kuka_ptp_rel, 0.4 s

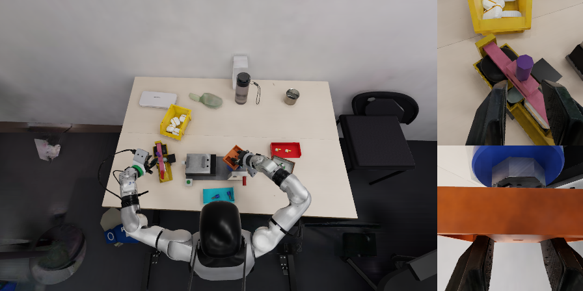R joints -115 -68 105 -1 -77 -27 -9, 363 -73 145, 49 52 -70, -72 69 1, 38. L joints -51 78 -25 32 -53 28 -48, 379 300 125, 72 -39 -57, -48 -88 1, 29. Camera 2 0 1058, 41 0 -91, -4 -100 -2

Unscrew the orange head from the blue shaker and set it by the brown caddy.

R: PTP_REL {A1 1.96, A2 4.08, A3 1.71, A4 12.55, A5 -13.35, A6 7.58, A7 -23.95}
R: GRIP(17.1)
L: GRIP(29.9)
